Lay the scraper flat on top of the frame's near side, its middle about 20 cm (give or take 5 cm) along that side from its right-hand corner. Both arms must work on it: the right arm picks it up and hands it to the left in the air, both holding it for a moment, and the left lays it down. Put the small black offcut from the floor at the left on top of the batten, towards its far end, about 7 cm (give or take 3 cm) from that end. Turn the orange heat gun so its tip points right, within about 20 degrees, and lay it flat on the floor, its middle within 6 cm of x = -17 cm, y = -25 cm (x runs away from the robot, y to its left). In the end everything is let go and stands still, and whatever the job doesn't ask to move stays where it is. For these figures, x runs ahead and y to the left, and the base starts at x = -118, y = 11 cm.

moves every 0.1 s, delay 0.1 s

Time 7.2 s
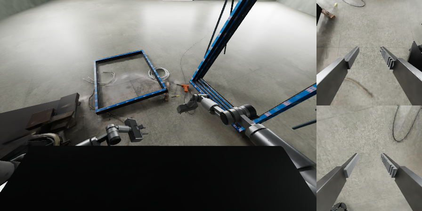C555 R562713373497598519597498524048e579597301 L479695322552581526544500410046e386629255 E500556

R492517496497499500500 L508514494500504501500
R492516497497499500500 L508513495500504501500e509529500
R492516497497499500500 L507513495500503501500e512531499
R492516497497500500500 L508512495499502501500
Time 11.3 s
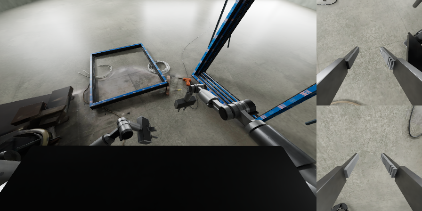C555 R552700373499600509596499526048e572592305 L495684313553584509516500401046e405633258 E500556

B517495502
B518494502
B518494502
B518494502
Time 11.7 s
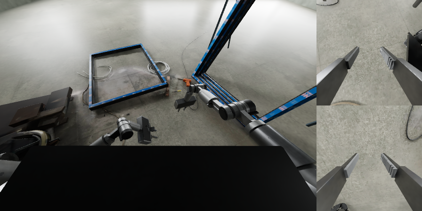C556 R552700373499600509596499527048e573592306 L496685313553584509517500401046e406633257 E500556

B518494502
B518494502
B518494502
B518494502
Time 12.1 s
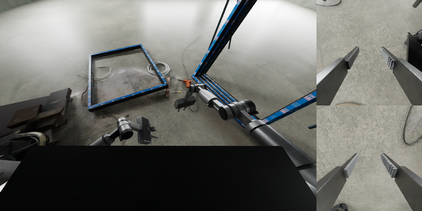C555 R555703376499600509596499527048e576595308 L499688315553584509517500401046e409636259 E500556

B518494502
B518494502
B518494502
B518494502
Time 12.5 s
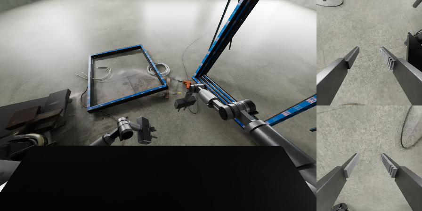C556 R553696370499600509596499529048e575587303 L498680309553584510518500402046e409628251 E500556

B518494502
B518494502
B518494502
B518494502
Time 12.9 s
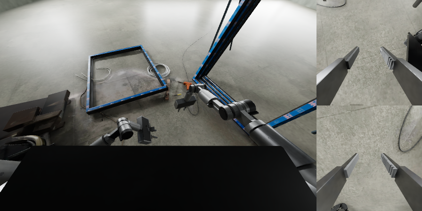C556 R551698372499600509596499528048e572590304 L495683311553584510517500402046e406631254 E500556

B518494502
B518494503
B518494503
B518494502
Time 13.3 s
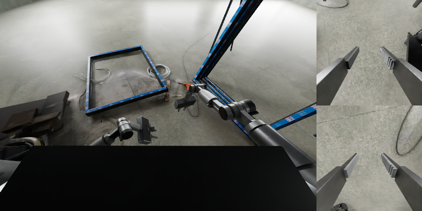C556 R553699373499600509596499527048e574591305 L497683312553584509517500401046e408632256 E500556

B518494502
B518494502
B518494502
B518494502
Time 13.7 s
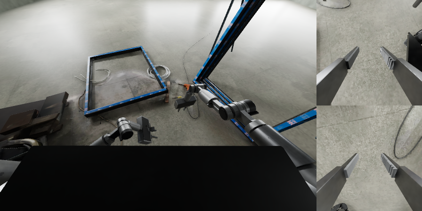C557 R554702370499600509596499527048e575593302 L498686309553584509517500401046e408634253 E500556

B518494502
B518494502
B518494503
B518494503
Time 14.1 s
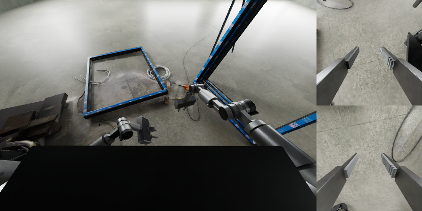C556 R552700372499600509596499527048e573592304 L495684311553584509517500401046e406633255 E500556

B518494502
B518494502
B518494502
B518494502
